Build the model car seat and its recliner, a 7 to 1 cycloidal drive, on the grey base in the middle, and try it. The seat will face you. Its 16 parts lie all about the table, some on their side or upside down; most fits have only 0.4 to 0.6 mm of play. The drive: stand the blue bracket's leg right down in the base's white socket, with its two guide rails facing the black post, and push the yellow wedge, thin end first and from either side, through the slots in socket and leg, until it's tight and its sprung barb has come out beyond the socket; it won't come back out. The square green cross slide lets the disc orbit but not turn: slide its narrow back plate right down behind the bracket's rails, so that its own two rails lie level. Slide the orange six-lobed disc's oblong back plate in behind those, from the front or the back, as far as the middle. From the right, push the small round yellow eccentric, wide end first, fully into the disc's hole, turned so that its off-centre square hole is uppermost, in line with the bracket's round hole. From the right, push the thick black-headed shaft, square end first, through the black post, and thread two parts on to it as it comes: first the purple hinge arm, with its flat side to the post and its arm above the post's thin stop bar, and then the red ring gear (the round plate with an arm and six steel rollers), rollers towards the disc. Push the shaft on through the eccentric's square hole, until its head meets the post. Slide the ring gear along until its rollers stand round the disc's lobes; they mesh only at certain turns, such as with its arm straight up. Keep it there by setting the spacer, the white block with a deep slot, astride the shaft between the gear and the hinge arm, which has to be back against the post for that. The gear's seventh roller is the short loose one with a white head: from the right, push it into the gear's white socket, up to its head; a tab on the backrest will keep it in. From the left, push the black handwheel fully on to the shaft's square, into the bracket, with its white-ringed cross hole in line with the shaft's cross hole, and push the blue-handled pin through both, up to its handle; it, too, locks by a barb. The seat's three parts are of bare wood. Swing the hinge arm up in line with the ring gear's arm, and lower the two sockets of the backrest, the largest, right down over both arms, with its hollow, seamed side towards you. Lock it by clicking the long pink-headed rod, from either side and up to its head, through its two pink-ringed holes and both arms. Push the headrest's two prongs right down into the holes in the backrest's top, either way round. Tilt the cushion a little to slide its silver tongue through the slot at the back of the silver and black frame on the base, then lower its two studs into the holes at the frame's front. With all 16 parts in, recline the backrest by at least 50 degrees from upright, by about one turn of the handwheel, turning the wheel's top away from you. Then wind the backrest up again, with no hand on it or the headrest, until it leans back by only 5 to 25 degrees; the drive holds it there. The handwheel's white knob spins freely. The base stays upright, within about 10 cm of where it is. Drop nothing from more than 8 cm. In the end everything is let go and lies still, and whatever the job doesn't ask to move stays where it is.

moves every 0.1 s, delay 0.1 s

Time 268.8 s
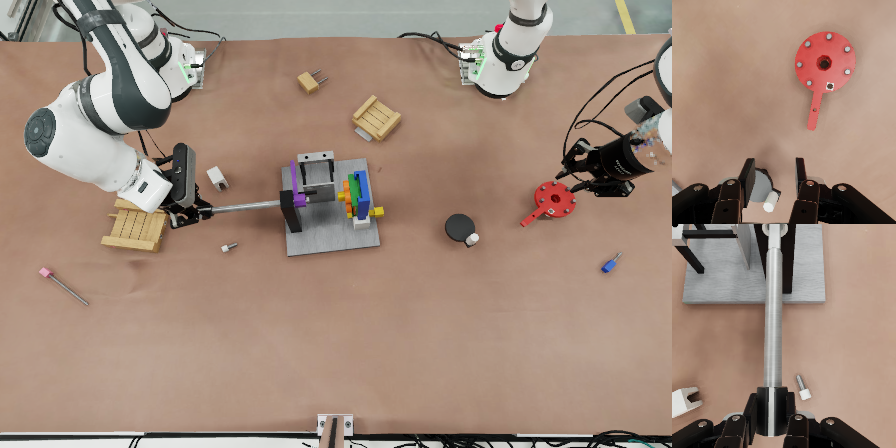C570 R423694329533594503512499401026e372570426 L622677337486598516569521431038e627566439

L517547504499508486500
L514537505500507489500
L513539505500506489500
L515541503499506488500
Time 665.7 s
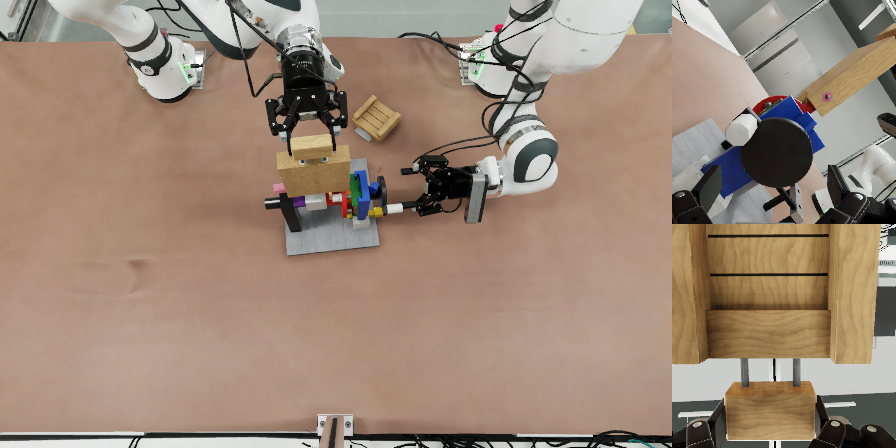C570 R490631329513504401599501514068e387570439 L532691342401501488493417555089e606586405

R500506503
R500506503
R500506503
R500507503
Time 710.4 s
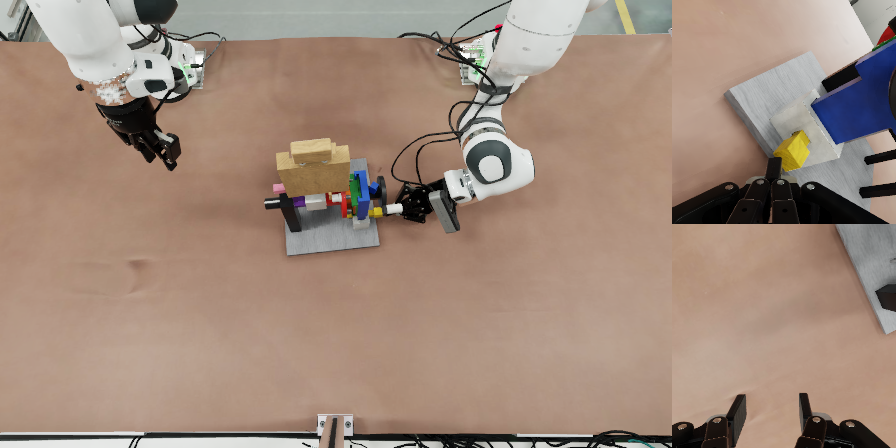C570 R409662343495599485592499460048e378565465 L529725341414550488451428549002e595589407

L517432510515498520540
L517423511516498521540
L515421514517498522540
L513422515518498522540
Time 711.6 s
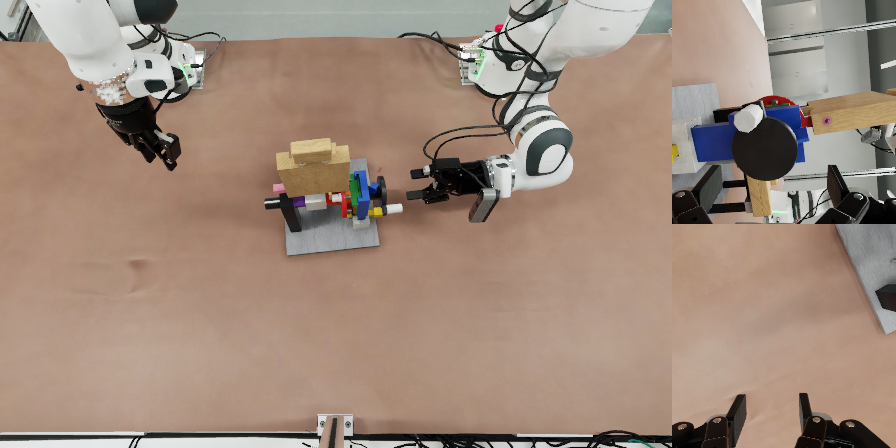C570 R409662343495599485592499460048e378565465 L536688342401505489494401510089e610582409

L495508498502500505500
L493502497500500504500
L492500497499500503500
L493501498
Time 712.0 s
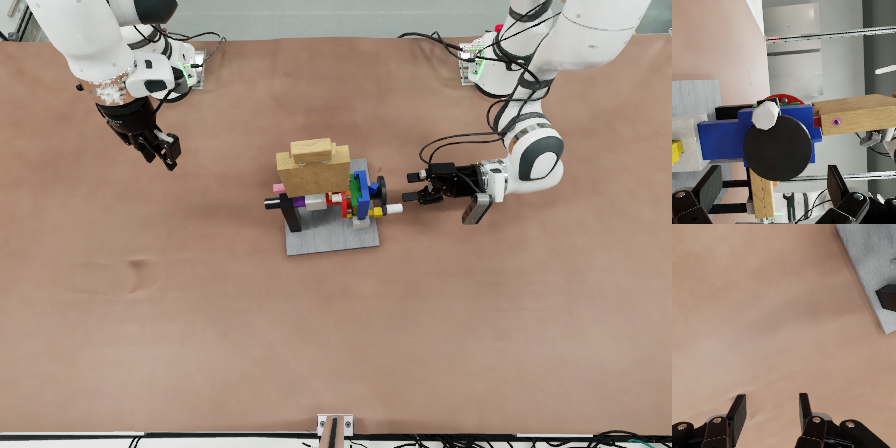C570 R409662343495599485592499460048e378565465 L534691342401502488497400507089e608585406

L493503498
L495504498
L497505499
L499506499
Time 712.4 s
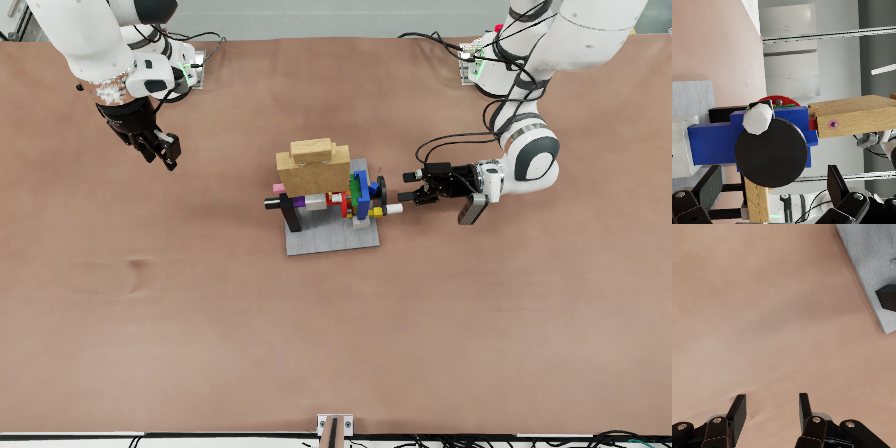C570 R409662343495599485592499460048e378565465 L531690341401501488498400507089e608585405

L501506499
L501506499
L501506499
L501506499
L501504499
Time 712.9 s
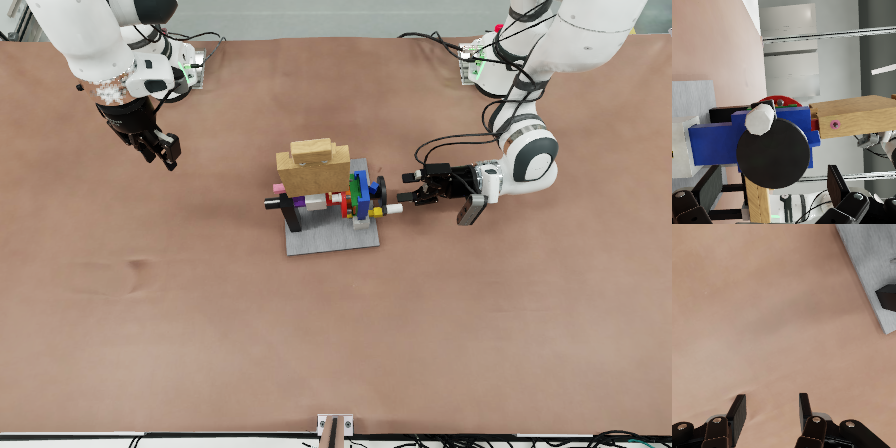C570 R409662343495599485592499460048e378565465 L531691341401501488498400507089e607585405

L501502500
hold
L501497500
L501496501
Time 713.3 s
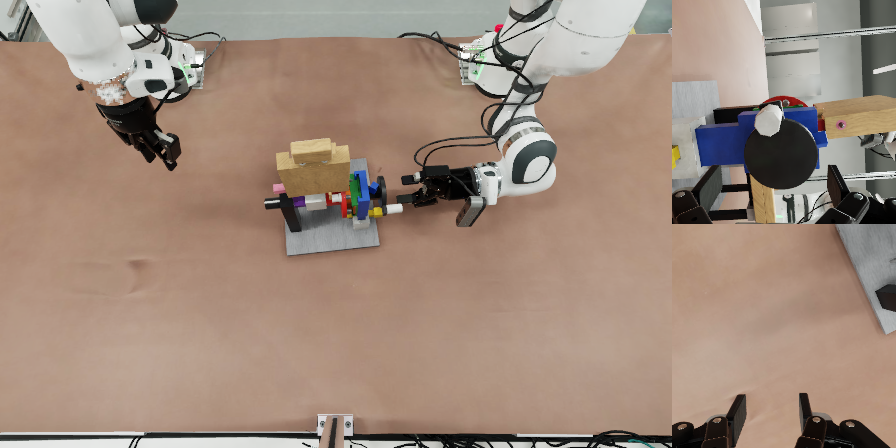C570 R409662343495599485592499460048e378565465 L531692341401501489498400507089e607586404

L501497500
L502498500
L502498500
L502499500
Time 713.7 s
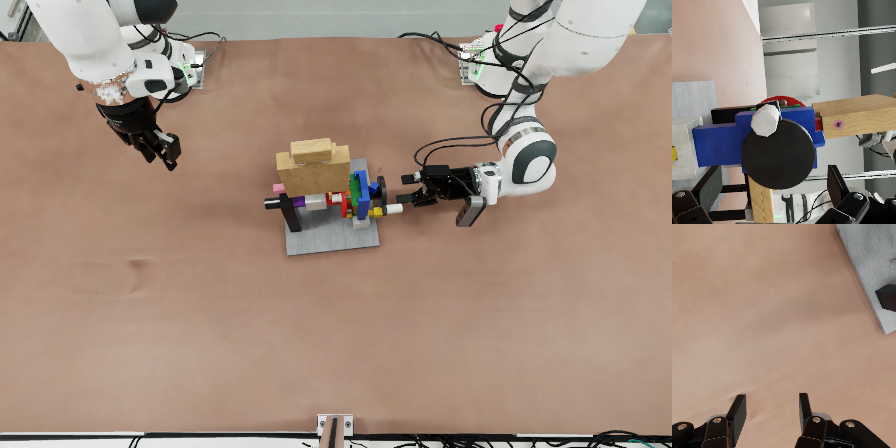C570 R409662343495599485592499460048e378565465 L531692341401501489499400507089e607586404

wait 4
L499500502502501500500
L497500502504501500500
L496500502504501500500
L495500502504501500500
L495500501504500500500
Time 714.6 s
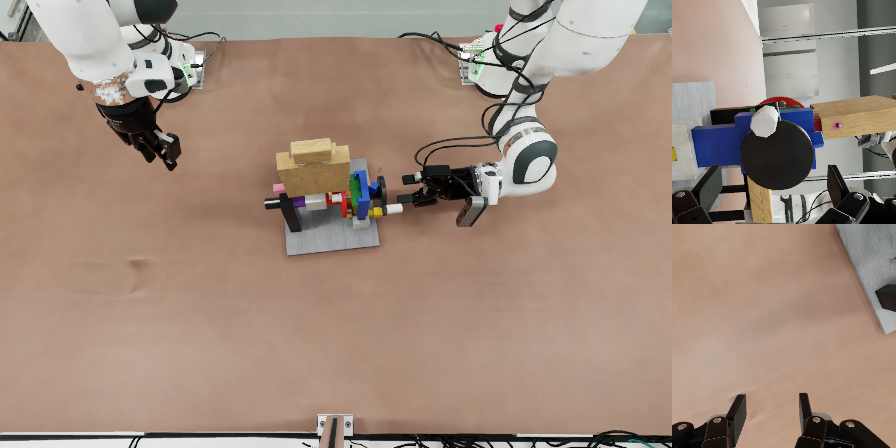C570 R409662343495599484592499460048e378565465 L531691341401500489499400507089e607586404

L496500501504500500500
L497500500504500500500
L497500499504500500500
L497500499504500500500
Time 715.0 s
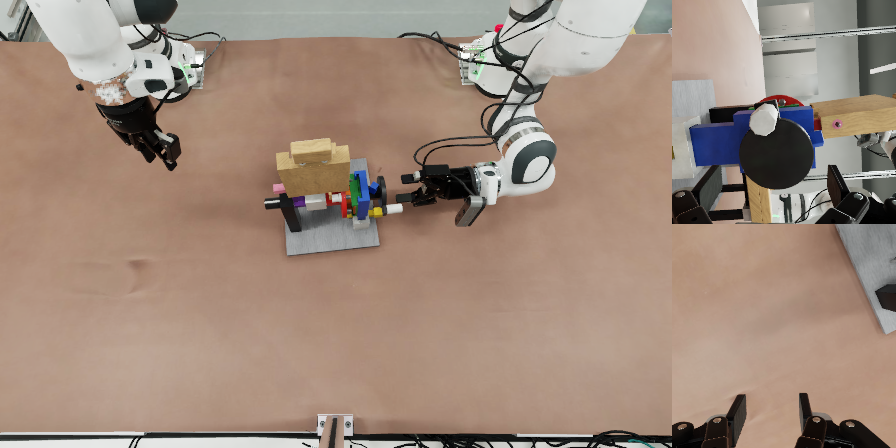C570 R409662343495599484592499460048e378565465 L531691341401500489499400506089e607586404

L497500499
L498500499
hold
hold
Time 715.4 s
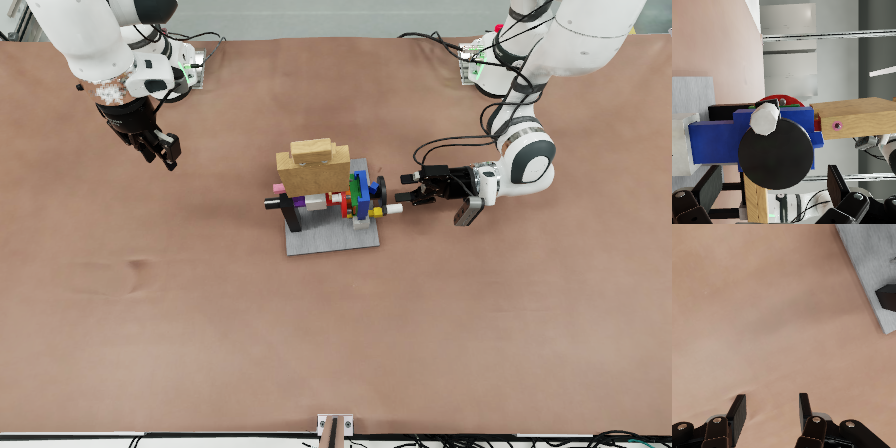C570 R409662343495599484592499460048e378565465 L530691341401500489500400503089e607586404

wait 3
L499501499
L498502499499500499500
L495502499
L491501499
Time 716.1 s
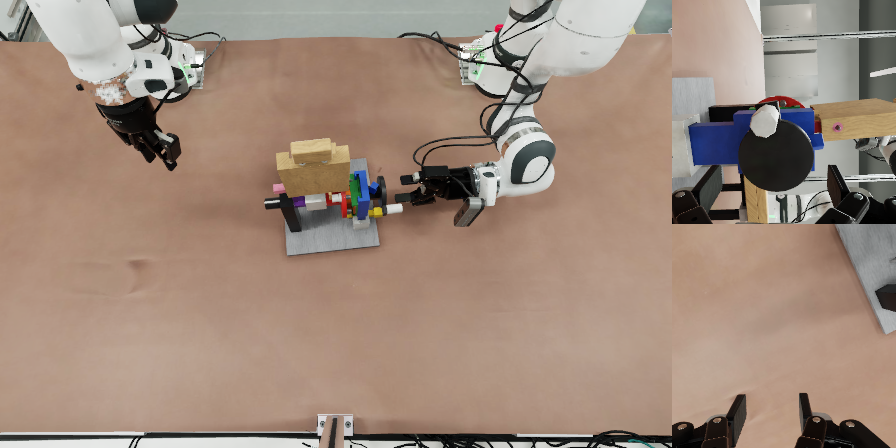C570 R409662343495599484592499460048e378565465 L530691341401500489499400503089e607586404

L489501499
L488502499
L488502499
L488503499
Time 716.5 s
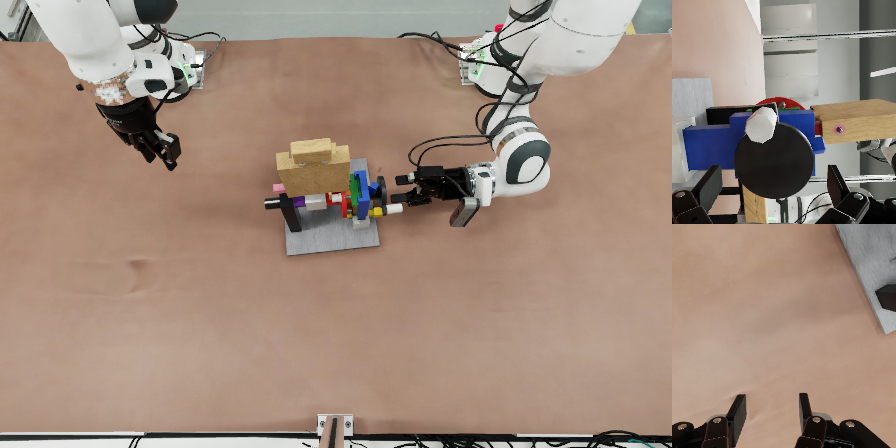C570 R409662343495599484592499460048e378565465 L527691340401500489499400504089e606586404

L488503498
L488503498
L490504498
L491505498
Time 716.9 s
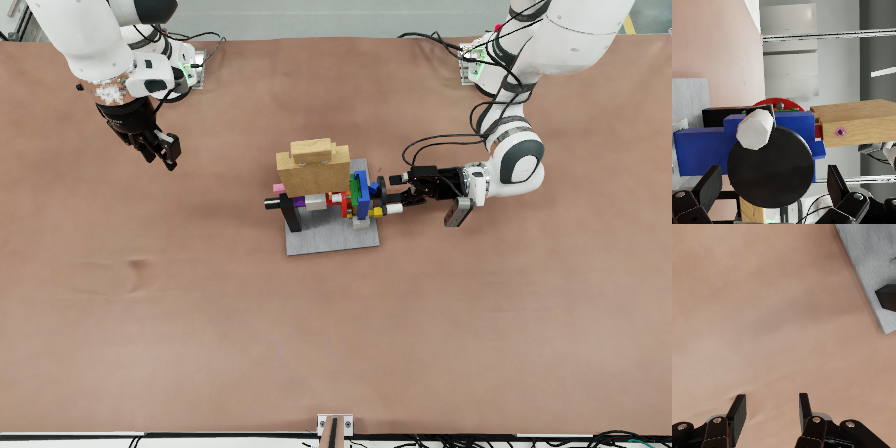C570 R409662343495599484592499460048e378565465 L523690340401500489499400504089e605586405

L493505498
L493505498
L492505498
L491505498
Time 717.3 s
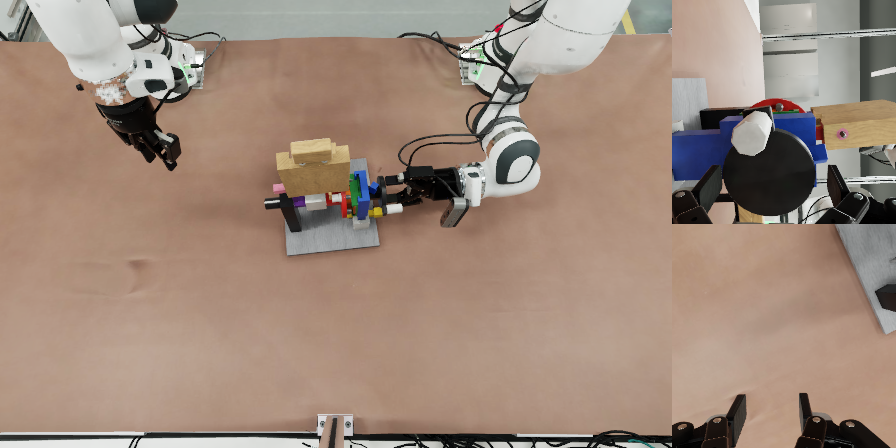C570 R409662343495599484592499460048e378565465 L521690340401500489499400504089e604587405

L493505498
L495505499
L497505499
L498505499
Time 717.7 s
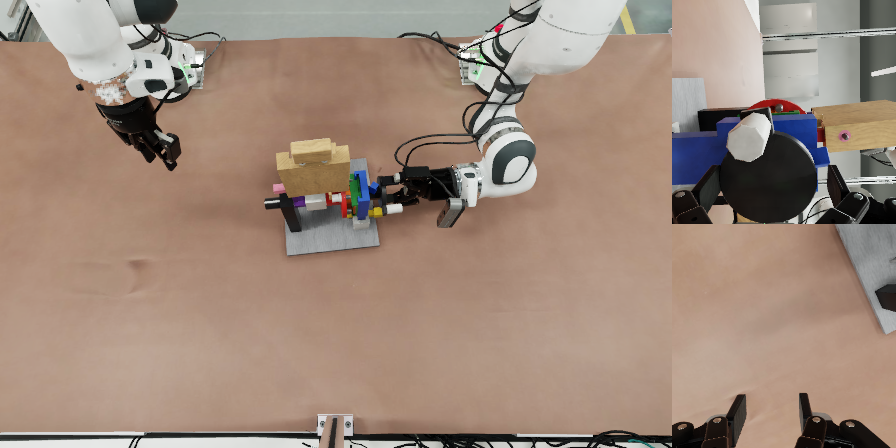C570 R409662343495599484592499460048e378565465 L519690340401500489499400504089e603587405

L498505498
L499505498
L499504499
L499503499
L499503499
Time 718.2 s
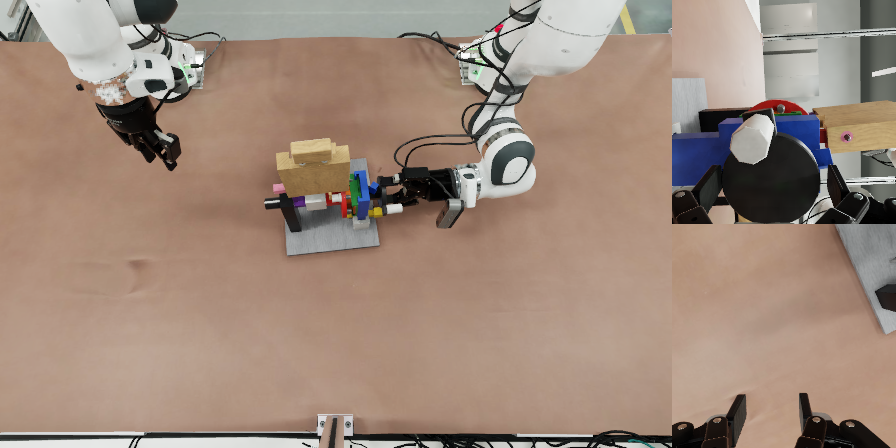C570 R409662343495599484592499460048e378565465 L519691340401501489499400504089e603587404

L499502499
hold
hold
hold
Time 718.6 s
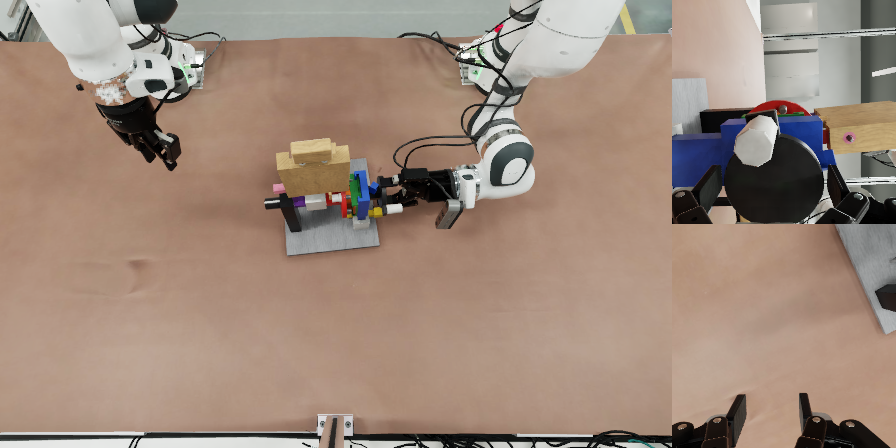C570 R409662343495599484592499460048e378565465 L519692339401501489499400504089e603588404

L501500501500500500460
L501500501500500500460
L501500501500500500460
L501500501500500499460
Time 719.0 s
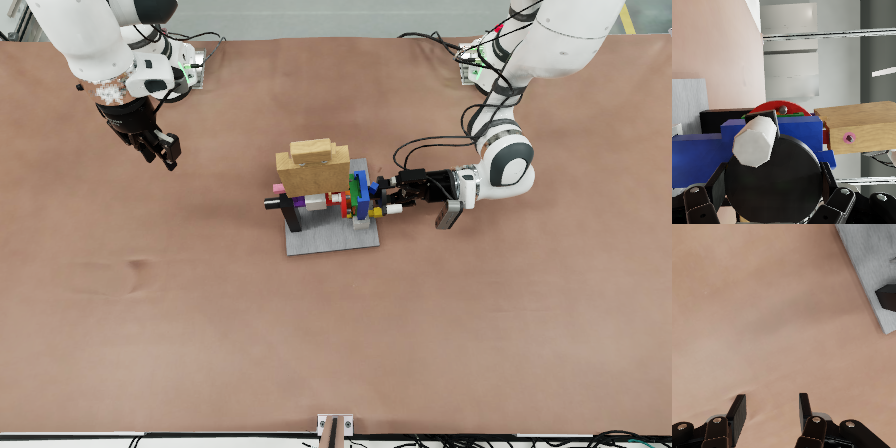C570 R409662343495599484592499460048e378565465 L519692339401500489499400504077e603588404

L501500501500500499460
L501500501500500499460
hold
hold
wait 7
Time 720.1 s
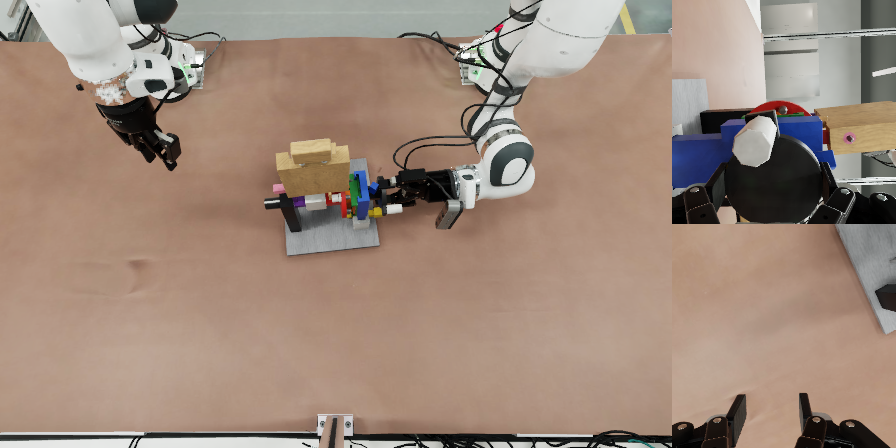C570 R409662343495599484592499460048e378565465 L519692339401501489499400504077e603588404

hold
hold
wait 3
L501500501523500503490
L501500501545500505490
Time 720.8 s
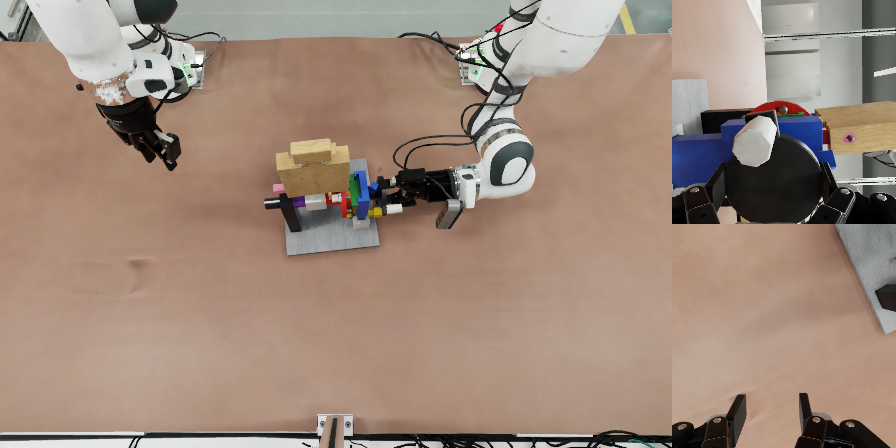C570 R409662343495599484592499460048e378565465 L519692339401501489498400501077e603588404

L501500501562500507490
L501500501569500508490
L501500501572500509490
L501500501573500509490
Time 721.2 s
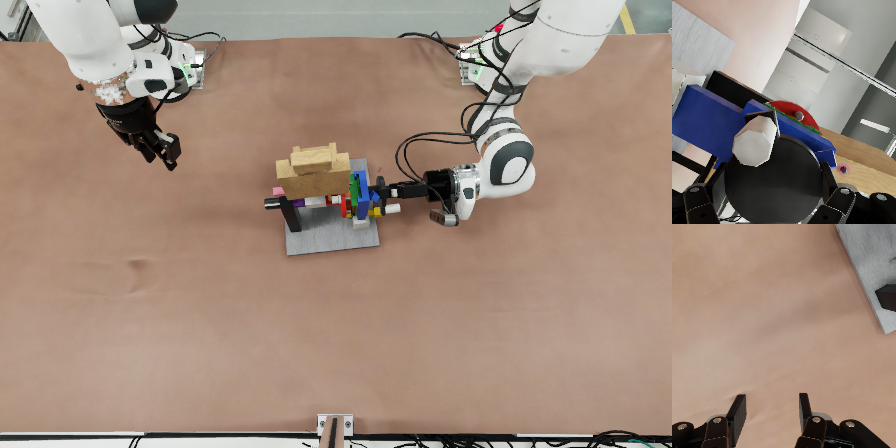C570 R409662343495599484592499460048e378565465 L519692339401502489505418443077e603587404

L501500500574500509490
L501500500574501510490
L501500500574500510490
L501499500574500510490
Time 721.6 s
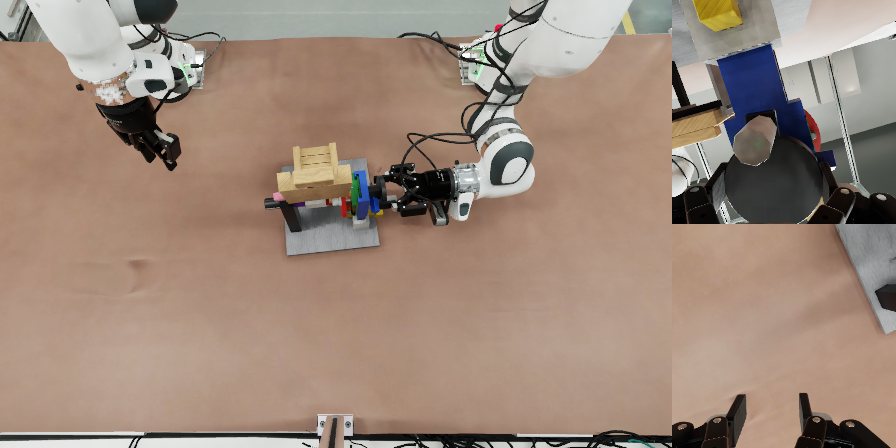C570 R409662343495599484592499460048e378565465 L519693339401502489510483402077e605587403

L501499499574500510490
L501500499574500510490
L501500498574500509490
L501500498574500509490
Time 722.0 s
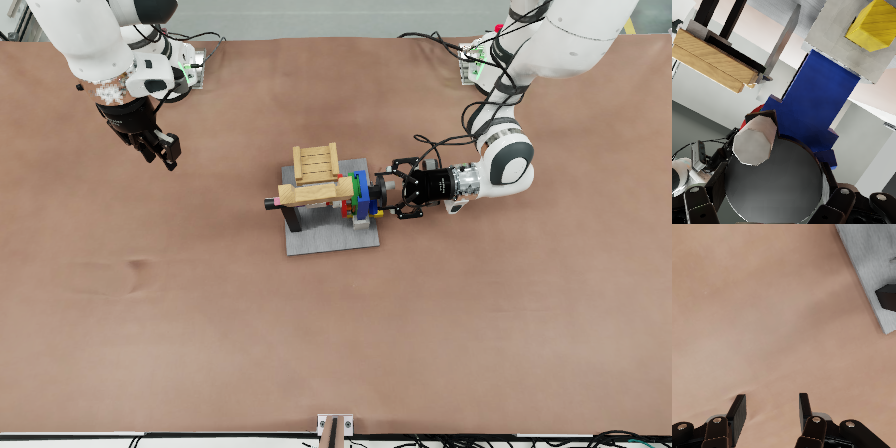C570 R409662343495599484592499460048e378565465 L519694340401501490509559420077e608587403

L501500498575500509490
L501501498575500509490
L501501498575500509490
L501501499575500509490
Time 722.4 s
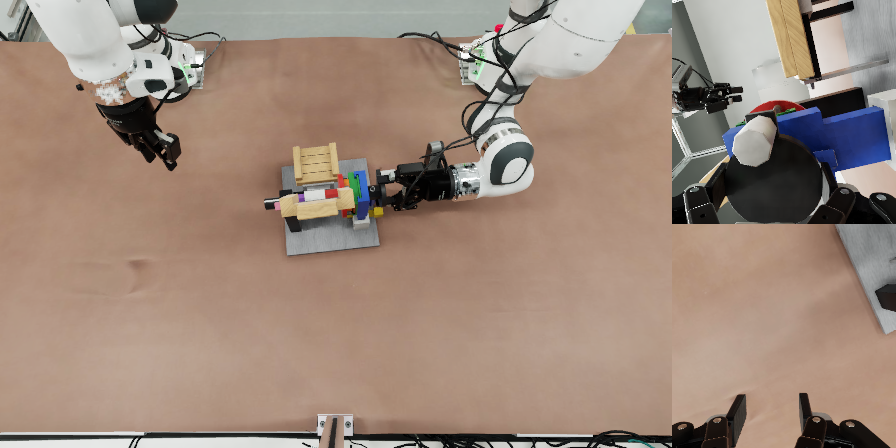C570 R409662343495599484592499460048e378565465 L519693341401500490501599485077e609587402

L501501499575500509490
L501502499576501509490e517503493
L501502499553501506490e515503493
L501501500530501504490
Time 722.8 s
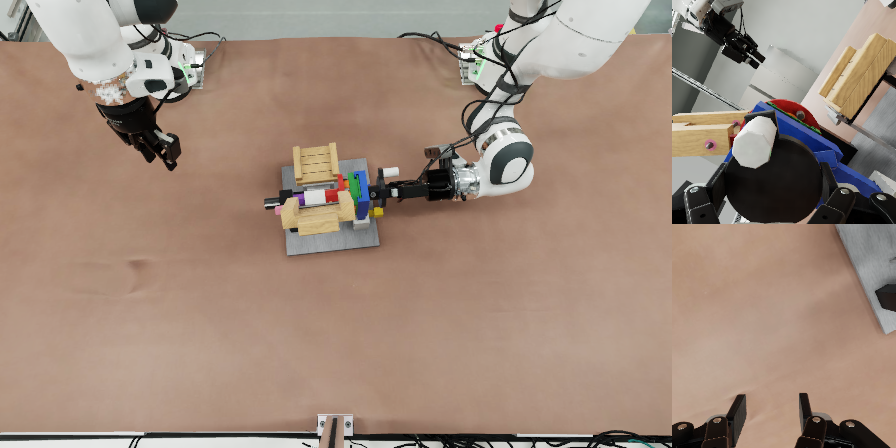C570 R409662343495599484592499460048e378565465 L519693341401499488493581558077e611587402

L501501500513501502490
L501501500506501501490
L501501500503501501490
hold
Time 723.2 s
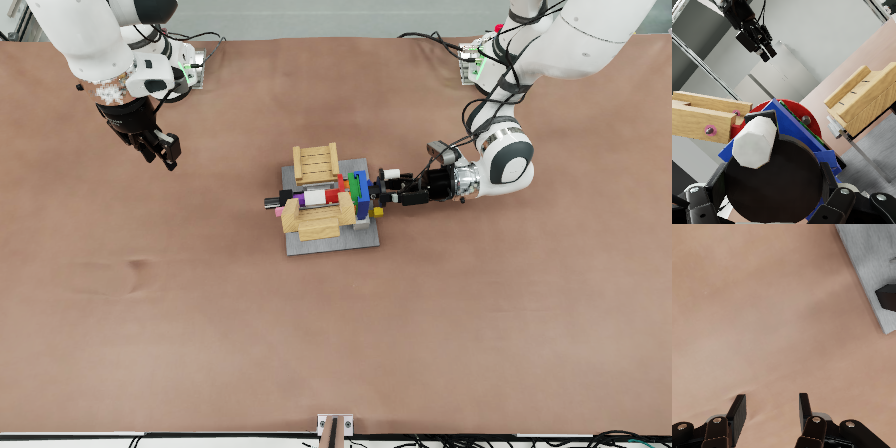C570 R409662343495599484592499460048e378565465 L519693341401500488491569571077e613587401

hold
hold
hold
hold
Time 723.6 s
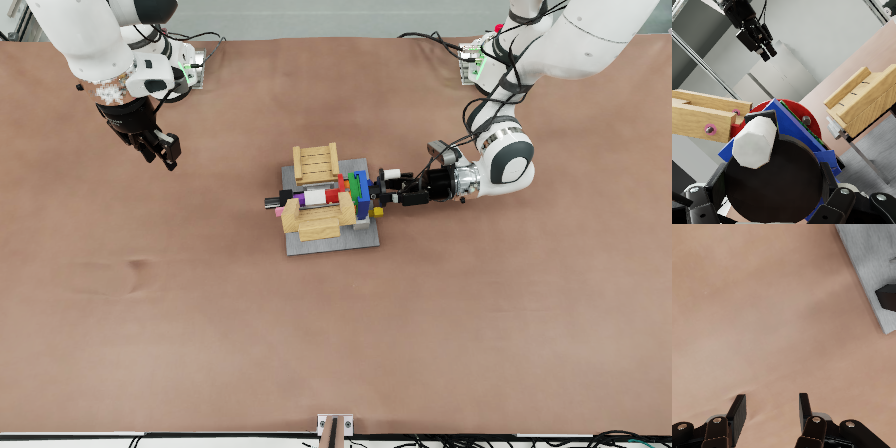C570 R409662343495599484592499460048e378565465 L519693341401500488491568572077e614587401

hold
hold
hold
hold
